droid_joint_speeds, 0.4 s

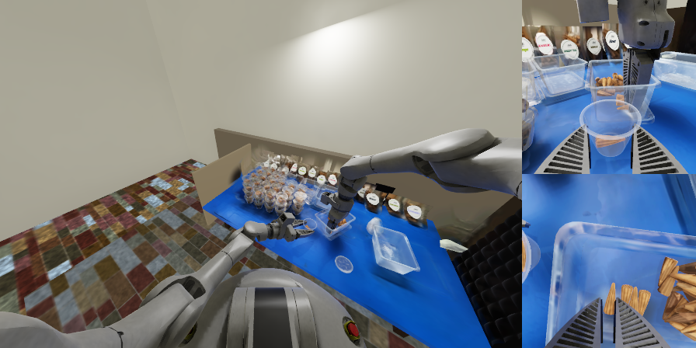R joints 45 -36 -136 -64 90 -50 21, 528 -341 21, 0 0 -100, 56 -83 0, 15. L joints 33 3 33 -60 0 -2 -39, 529 -220 45, 34 -88 -34, -93 -36 0, 53. Base. Camera 34 26 694, 84 0 -54, 0 -100 0

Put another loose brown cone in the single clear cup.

[0.03, -0.01, 0.00, -0.04, 0.01, -0.01, -0.01, 0.92, 0.00, 0.00, 0.00, 0.00, 0.00, 0.00, 0.00, 0.57, 0.000, 0.000, 0.000]
